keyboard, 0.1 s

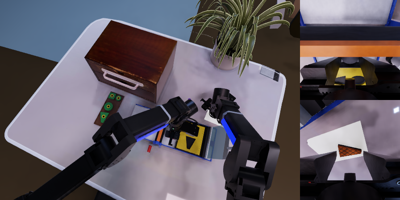R 314 785 262, 32 90 28, -68 1 73, 57. L 99 764 170, 10 99 -3, 31 -1 95, 39. Camera 803, -2 92 39, 100 2 0

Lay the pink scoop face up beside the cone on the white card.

R> d4 r13 w2 l1 L> a1 r8 s1 x9
